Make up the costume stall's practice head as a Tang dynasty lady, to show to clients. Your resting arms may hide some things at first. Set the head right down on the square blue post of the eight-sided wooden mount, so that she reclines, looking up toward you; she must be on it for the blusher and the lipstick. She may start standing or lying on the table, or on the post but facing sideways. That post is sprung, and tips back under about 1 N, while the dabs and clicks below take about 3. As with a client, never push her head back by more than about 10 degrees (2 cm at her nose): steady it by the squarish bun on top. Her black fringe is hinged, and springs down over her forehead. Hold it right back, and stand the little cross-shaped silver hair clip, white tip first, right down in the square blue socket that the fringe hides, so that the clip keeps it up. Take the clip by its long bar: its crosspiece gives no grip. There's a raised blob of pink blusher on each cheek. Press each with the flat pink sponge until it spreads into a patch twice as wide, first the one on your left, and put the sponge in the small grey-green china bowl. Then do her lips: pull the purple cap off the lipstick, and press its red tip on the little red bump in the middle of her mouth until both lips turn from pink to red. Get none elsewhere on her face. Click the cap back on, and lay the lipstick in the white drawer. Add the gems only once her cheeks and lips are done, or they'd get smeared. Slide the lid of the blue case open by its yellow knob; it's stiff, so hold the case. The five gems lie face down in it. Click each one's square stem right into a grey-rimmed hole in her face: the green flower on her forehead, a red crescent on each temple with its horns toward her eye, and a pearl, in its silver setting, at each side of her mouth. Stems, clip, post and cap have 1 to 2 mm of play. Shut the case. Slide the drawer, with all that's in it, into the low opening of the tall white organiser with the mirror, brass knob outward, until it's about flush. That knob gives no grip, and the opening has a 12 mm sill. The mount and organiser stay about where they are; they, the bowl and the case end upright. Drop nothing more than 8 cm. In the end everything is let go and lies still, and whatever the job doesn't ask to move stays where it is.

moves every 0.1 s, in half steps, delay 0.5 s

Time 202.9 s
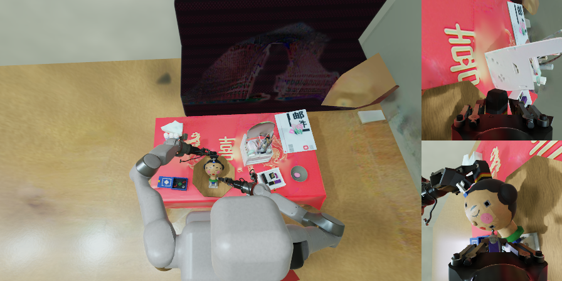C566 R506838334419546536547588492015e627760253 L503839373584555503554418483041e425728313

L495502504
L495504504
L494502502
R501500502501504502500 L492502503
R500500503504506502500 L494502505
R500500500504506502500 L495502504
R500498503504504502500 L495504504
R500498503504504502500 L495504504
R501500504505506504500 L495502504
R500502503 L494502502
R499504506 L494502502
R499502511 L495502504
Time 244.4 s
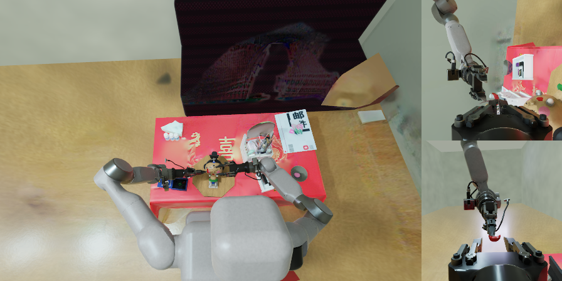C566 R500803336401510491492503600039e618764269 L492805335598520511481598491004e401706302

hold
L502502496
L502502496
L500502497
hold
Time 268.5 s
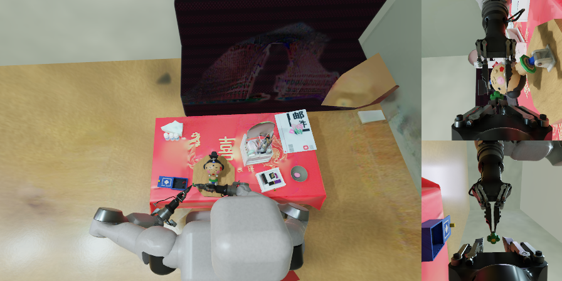C566 R470829321401495515505400500034e600777267 L470828321567504574495600500004e385743261

R501498502500500500489
R503500500500500500495
R503500500500500500495
R504500502500500500495
R504500502500500500505
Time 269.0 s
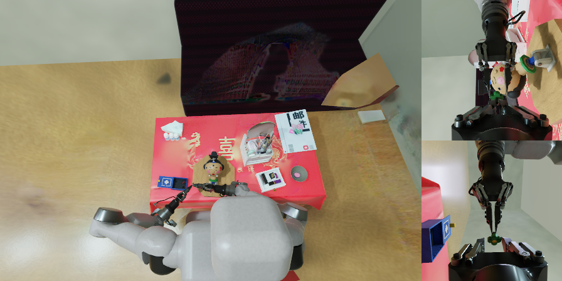C566 R468829322401496516504400500024e600777268 L470828321567504574495600500004e385743261

hold
hold
hold
L500502500500500500514
L500502500500500500509
L500502500500500500506
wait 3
L481500495500504503500
L461498492499508506500
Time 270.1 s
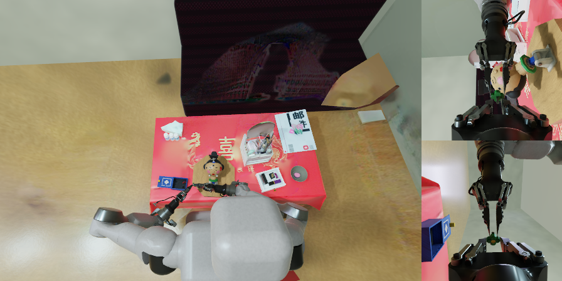C566 R469829322401496516504400500024e600777268 L470828321567504574495600500013e385742261

R502490503506496495500 L474498525498516514523
R506482508513494490500 L506498556498522517523
R509478511514494492500 L518488565501520512515
R510474510517490489500 L518492562503522513525e499480521
R514474512521488484500 L519498564501524517523e502480526
R513474513519490488500 L513490566503518513515
R510480510517488489500 L518490562501520514500
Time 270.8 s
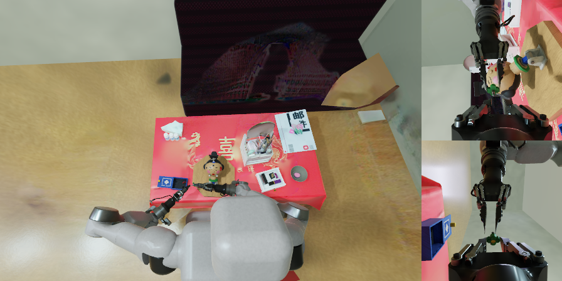C566 R470828323401499513501400496024e602775269 L467828325574510566487599499032e383737262

R515488509521486484500 L522498564499526516500
R514488515519490488500 L515492562503520513500
R513490510519490488500 L513496563501520514500
R515496506521488484500 L521500562498524517500
R514492512517490486500 L519494564501520514500
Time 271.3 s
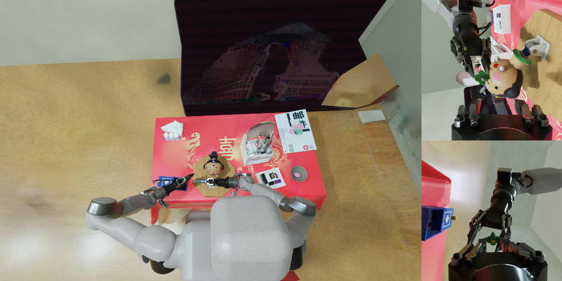C566 R473823326400508505491402480024e608769275 L473828338584521550475597501057e384732271

R511492511516488488500 L519494561501520514500
R515498509521486484500 L521504562499524518500e539500553
R514496515519490488500 L521496562502520516500e538502549
R513494510517490486500 L525496564503516513500
R513500507519488485500 L530506558499520518500
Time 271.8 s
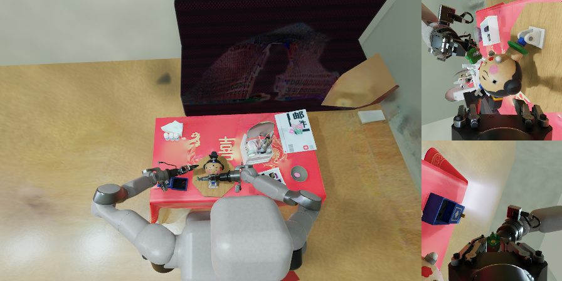C566 R477820330402521498481409462024e612763280 L479827353589532532465593506057e390730283

R511494511519490488500 L535504554501520517500
R512498509517490486500 L541508546501516517500
R515498509519488485500 L547522534498514517500
R511494511519488488500 L556518530499514516500
R515498513521488484500e508462529 L549524515500506510500
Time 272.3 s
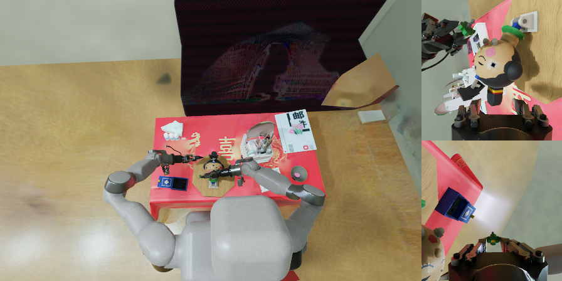C566 R480820333406534493475421445024e614757286 L486829366588545513453588512057e401730296

R520500512525484480500e507456532 L545530503e540506522
R521496517530482479500 L532530493e531506517
R519496518527484479500 L520526490
R519498515527484479500 L506512501
R519496518528484481500 L503510498
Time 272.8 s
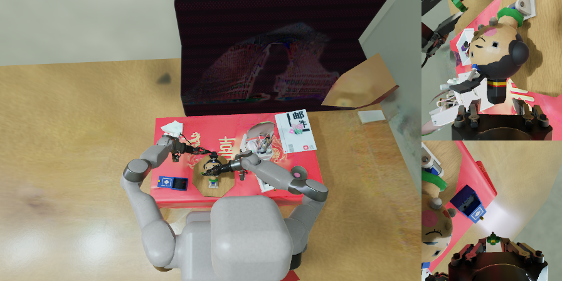C566 R484820336413548491472434430024e615750291 L499832374583556503445581518057e415731307

R519496515528484481500e502454529 L500506497501500502481
R521498517527484479500e501450530 L499502498501500502481
R521496517528482478500 L499500498500500500487e510490510
R521496517528482478500 Le513488510
R517496515528482481500
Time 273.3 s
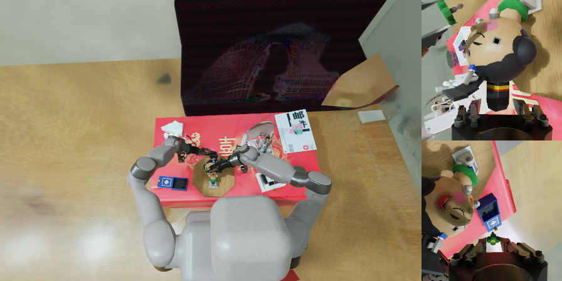C566 R490819342425565493474461412024e616741298 L504837373583556503445581517057e420732310

R518498516528482481500
R518498514524484482500e493456523
R513498510519488485500e493456523
R510500510516490488500
R505508504508494494500 Le512492509
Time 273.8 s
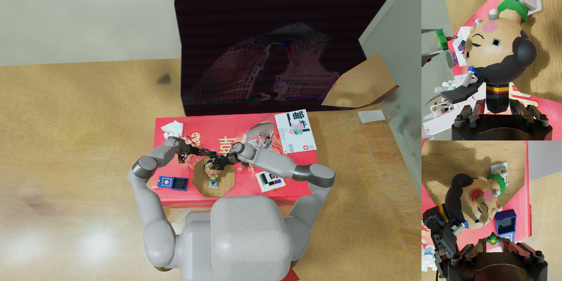C566 R496819347439580503483490402024e616731304 L504837373583556503444581517041e421730311

R502512499503496498500 Le513490510
R503516500e493486511
R500518500502498499500e491484512
R502512503
R502506499
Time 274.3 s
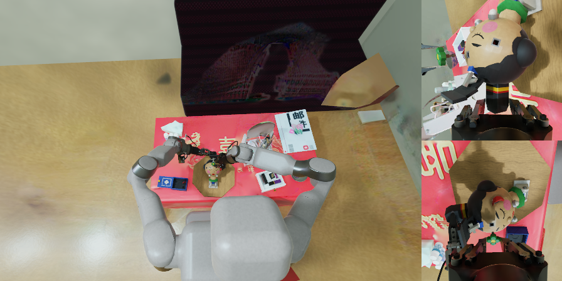C566 R499819351449585511492507401024e614723308 L504837373583556503444581517041e422730311

hold
hold
hold
R500506500
R498510501
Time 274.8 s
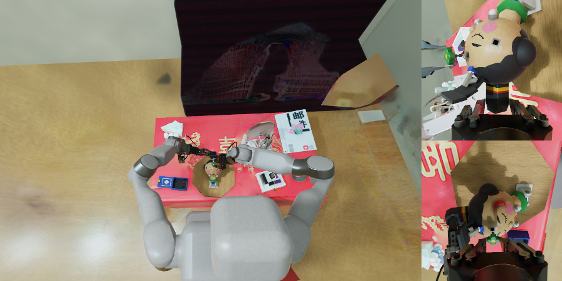C566 R500822351450586511493509401024e613722309 L504837373583556503444581517041e423729312

R497512500
R498512497
R499510498e493488508
R500510500e492484509
R501508502
R501510502
R499506498
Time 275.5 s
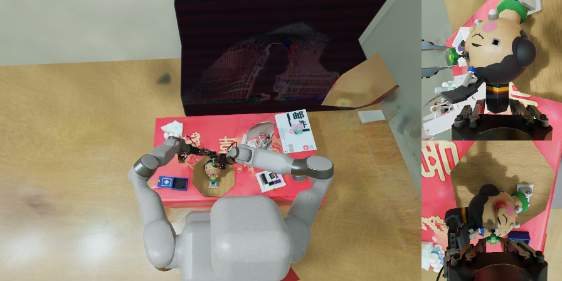C566 R500823352450586511493509401024e613722309 L504837373583556503444581517041e423729312

R500504500
hold
hold
R499508498
R499512498
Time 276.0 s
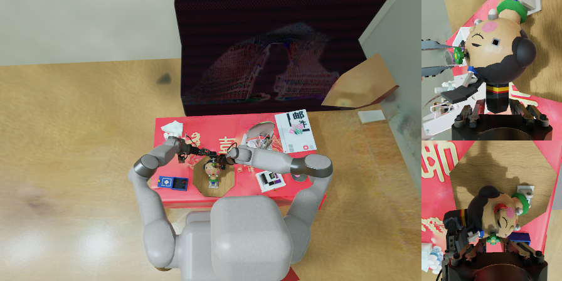C566 R500825352450586511494509401024e611721310 L504837373583556503444581517041e423729312

R500516500
R498516501
R500510500
Re496492505
Re496492505
hold
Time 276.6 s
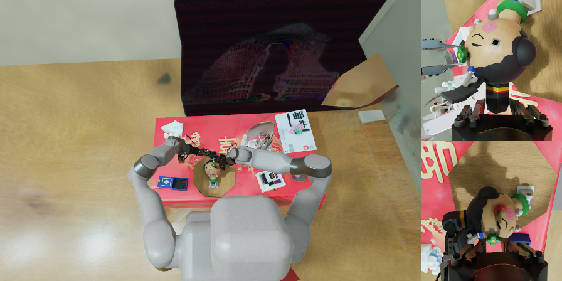C566 R499827352449586511493509401024e611721311 L504837373583556503444581517041e423729312

L502500499500502500506
hold
hold
hold
hold
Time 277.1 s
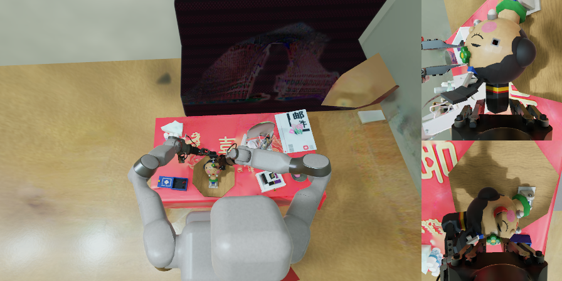C566 R499828352449586511494509401024e610721311 L504838373582556503444581518041e423729312

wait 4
R500502500502500499514 L500500500500500500516
R500502500502500499509 L502500499499500498516
R500502497500500500505 L502500499500500500511
R499500496
L500502497
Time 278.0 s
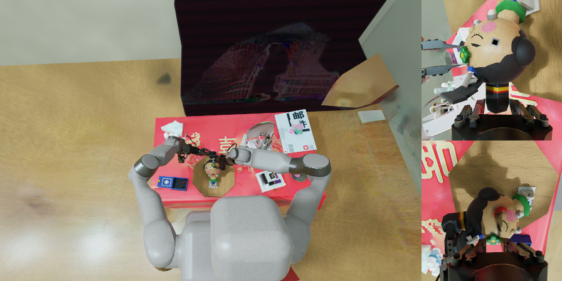C566 R499828352449586511493509401024e610721311 L504838373582557502444581518041e423729313

hold
hold
R504476495 L472484504
R508456494 L446466509
R504454499 L431482496497494512500
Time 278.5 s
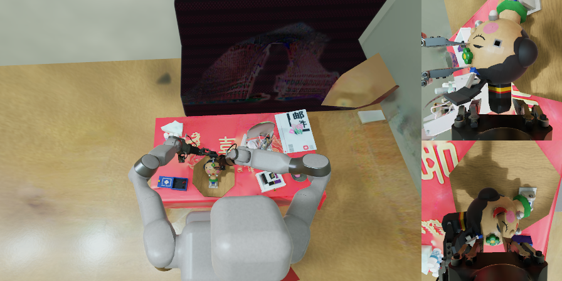C566 R499828352450586512493510401033e611720311 L504837373583556502444581518056e423728313

R500464500 L435508472493490523500
R502476499e502474503 L459510461494494518500
R501486502e498476507 L465516459495494519487
R500494503 L460528455492492526487e475452491
R496498498 L470520458493494521491e486460495
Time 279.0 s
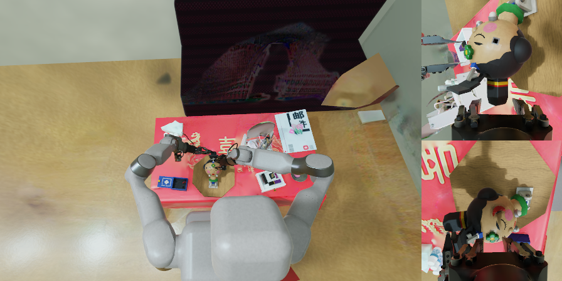C566 R501823351450586512493510401033e612718310 L495834374580559504441579517056e418724311

R497496500 L468522459494494522489
R497496500 L456530453494490528491
R497496500 L468522459493494521494
Re493484508 L472520458493494521490
Re492480509 L458528456494490528491
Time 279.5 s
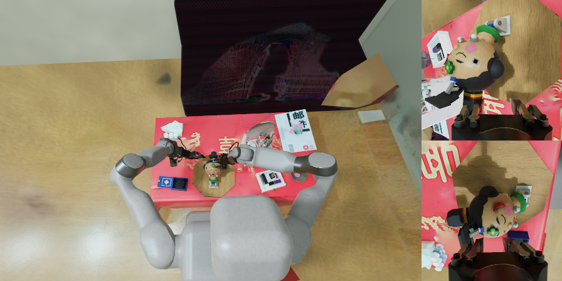C566 R501820351450586512493509401033e613714311 L485839365566575506425566507044e410713308

R498498504 L468522459495492519494
R498498501 L468522459493494521486
L456530456492490526487
L471522462493494521492
L470524458493494521500
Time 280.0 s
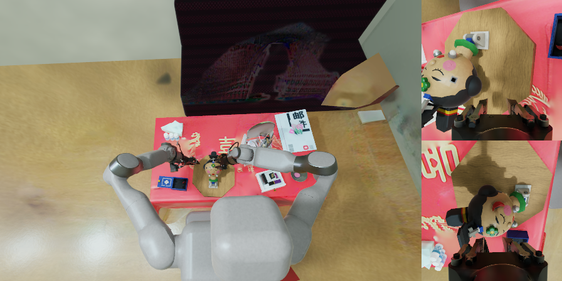C566 R501820351450586512493509401033e613713311 L474846356546588507412547497028e407707307

Re492486506 L461528459495492526500
Re492486506 L470524458493494521500
L477520464494494518500e501510502
L472520471495494516500e500512500
L483518468495496514500
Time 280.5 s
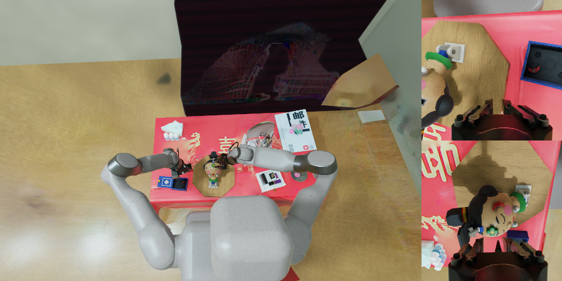C566 R501820351450586512493510401033e612712312 L464853348528596506405528488015e407705307

L482516474497496512500
L489514476496496508500
L491510482496498505500
Re492488506 L492508486496500505500
Re492488506 L491510485498498507500
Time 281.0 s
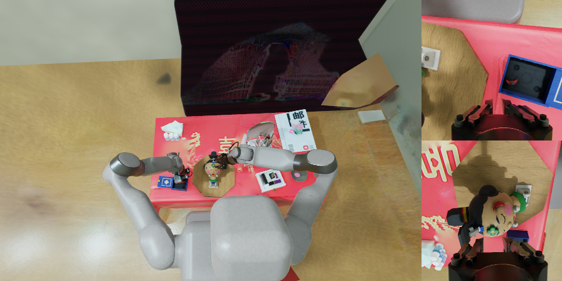C566 R501820351450586512493509401033e611710312 L456858341510599503402511481015e408706308

L489510486498498507500
L491510482496498505500
L491510485496498505500
L492508486
L495506491
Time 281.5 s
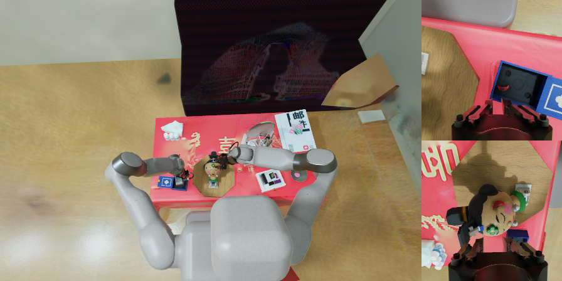C566 R501819351449586512493510401033e611709313 L454860338504600502402505479015e410707309

L498504494
L498504494
L498504494
L498504494
L496502495
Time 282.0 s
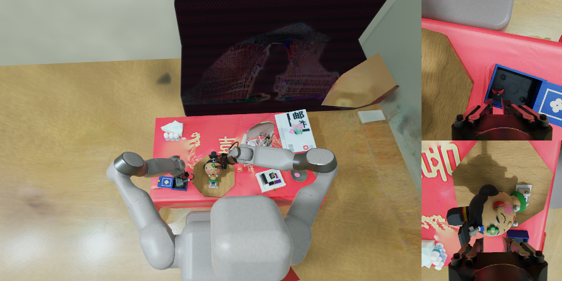C566 R501820351450586512493510401033e611708313 L452861336501600500403501477015e410707310

L498502497
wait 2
R495496496490504503507 L499516498501496502500
R491492492481508508507 L499532498501490502500
R486486495475514510505 L501536494498492501500
R487484493469516512500 L500532500
R488484494469516512500 L501528502
R488486494470516513500 L502526499
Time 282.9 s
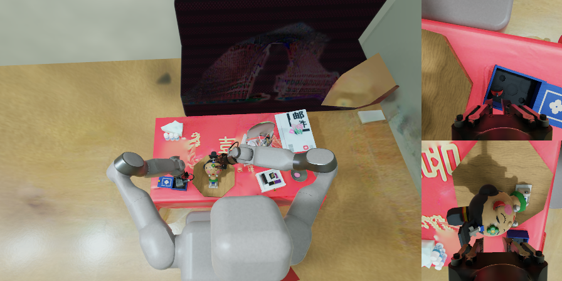C566 R501819350449586509492506400034e611709313 L451862336501600501403501476015e411709310

R487486493468516515500 L502516499
R488488494467516513500 L501506502
R489488496469518512500 L502500503502498499486
R487488493469516512500 L501500502502500499486
R487488490467516513500e492508503 L502500499499500498493
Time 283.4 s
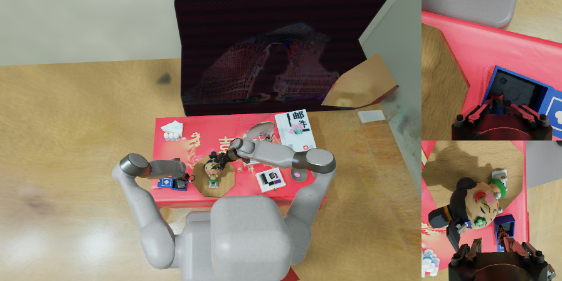C566 R496815346440579493481477404039e611711313 L451870335500600500404500473015e413714311

R488488494469516512500e491506505
R491490495470516511500 L500490500
R489492493469516512500 L500480500
R488492491467516513500 L498458501
R488492494467518513500 L495442504
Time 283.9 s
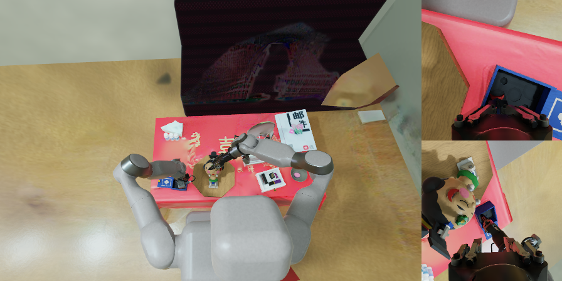C566 R492811343428567480472447420039e610716312 L452871335500600500404500473004e413715310

R488492494469516512500e494510502 L501432504500498500498
R489492493470514511500e491506505 L505426504499496498497e468456479
R495498496482510506500 L508446504e474472482
R496500495482510506500 L520450512493490498497
R495496494478512507500 L533442513486482495497
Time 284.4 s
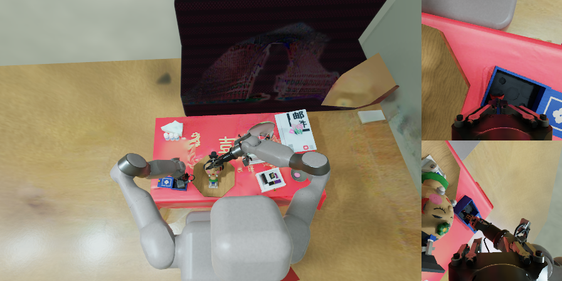C566 R489808341418551475470423444039e609721312 L451864335500600499404500472004e411711309

R495496496479510506500e495502504 L534440527491482495497
R493496498479512509500e492498506 L528442526489482496497
R493498498477512510500 L532438521486480495497
R496502495479510506500 L529444528490482497497
R495500494479510506500 L528444526490482497497e500492500
